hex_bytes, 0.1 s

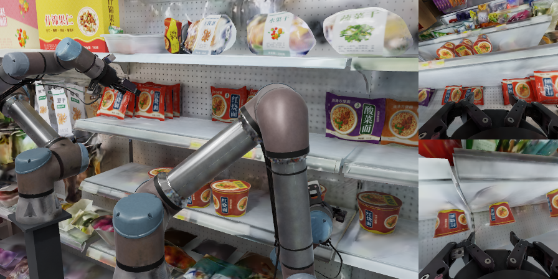R 374 515 1166, 33 19 92, -92 -17 37, 88. L -297 184 1468, 57 55 61, -73 0 68, 87. Camera 632, 0 24 97, 100 0 0

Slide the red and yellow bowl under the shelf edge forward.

7F280284B81B7F3803000800800800800800800003
